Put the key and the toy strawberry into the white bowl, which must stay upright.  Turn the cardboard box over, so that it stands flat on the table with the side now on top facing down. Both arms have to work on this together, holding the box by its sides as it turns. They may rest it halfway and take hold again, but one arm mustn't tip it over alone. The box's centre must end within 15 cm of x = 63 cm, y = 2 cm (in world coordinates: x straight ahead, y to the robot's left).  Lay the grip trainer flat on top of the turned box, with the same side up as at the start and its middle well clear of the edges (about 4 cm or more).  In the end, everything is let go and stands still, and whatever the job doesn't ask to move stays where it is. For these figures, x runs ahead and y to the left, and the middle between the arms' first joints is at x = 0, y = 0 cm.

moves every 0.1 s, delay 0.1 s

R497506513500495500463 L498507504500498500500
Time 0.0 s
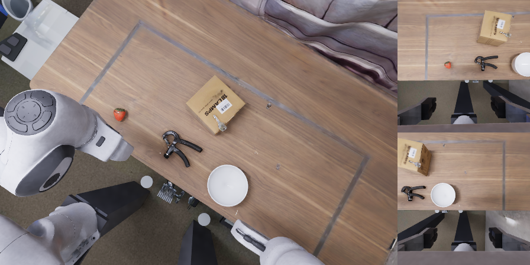C582 R542663203501600498585498448078e483577106 L439662271500600502585501447079e376577173

R493511525500490500463 L496515509500495500500
R487521548500481500478 L492529517500491500500
R483530565500474501500 L489543524499487500500
R481537578499470502510 L486554530498484500500
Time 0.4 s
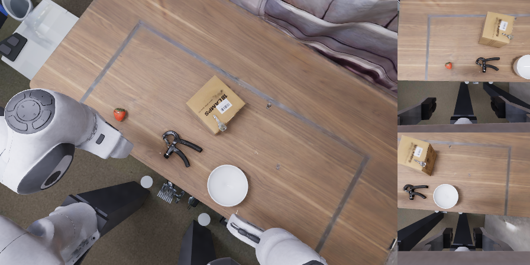C582 R539666212503600500592498460043e487575112 L437666273501600503587501451079e379576176

R480541584498468502500 L485561533498482501500
R481543587498467502500 L485563535498481501500
R482543588498467503500 L486564536498481502500
R482543588499467503500 L486564536498481502500
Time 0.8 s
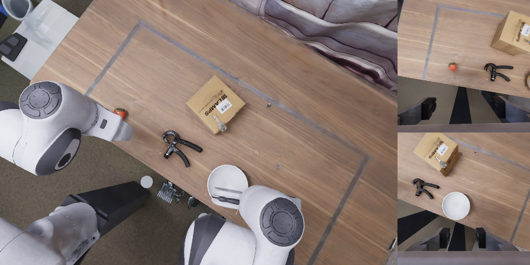C582 R532676234502600500600498491039e498571133 L433682282502600503594499467079e387572189

R483542589499467502500 L487564536497481502500
R482543588499467502500 L488562535497482502500
R482543588499467501500 L490559534498483502500
R484543582500468501500 L493555530498485502500
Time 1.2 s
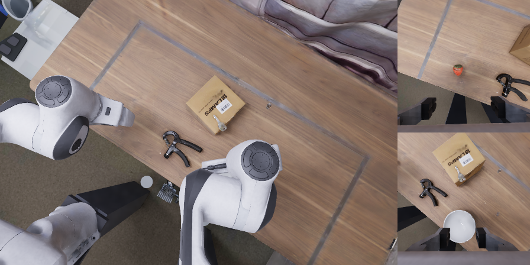C582 R526687258500600500597500523039e505575158 L428698290501600502599499484079e395571206

R486543577500470500500 L494551526498486501500
R490541565500473500500 L496545522499488501500
R492539555500477500500 L498540518499489501500
R495532542500482500500 L499532514499491500500
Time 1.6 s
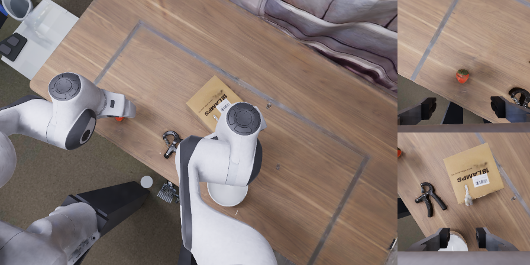C582 R521698276500600499587500549039e509583176 L426710295500600501600500495079e401574221

R497526532501486500500 L500526512499492500500
R499516521501490499500 L501518510499494500500
R500509513501494499500 L501512508500495500500
R500504508501496499500 L501508507500496500500
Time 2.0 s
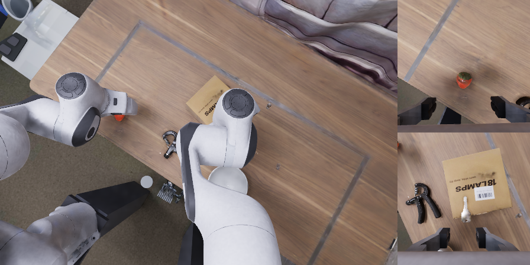C582 R521704283500600499582501557039e511589184 L426715296499600500600501499079e403576227

R500501505501497499500 L501507506500497499500
R500501503 L501506505
R500502503 L501506505
R500502502 L501506504
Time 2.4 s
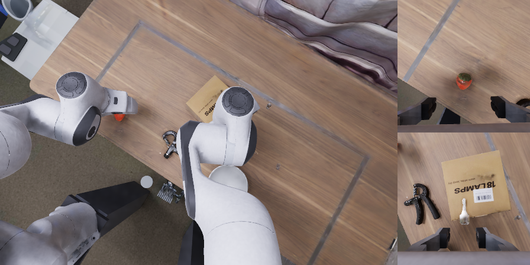C582 R521704284500600500582500557039e511589184 L426715297500600500600500500079e403576228

R500502502 L501506504
R500502502 L501506504
R500502502 L501506504
R500502502 L501506504
R500502502 L501506504
R500502502 L501505503
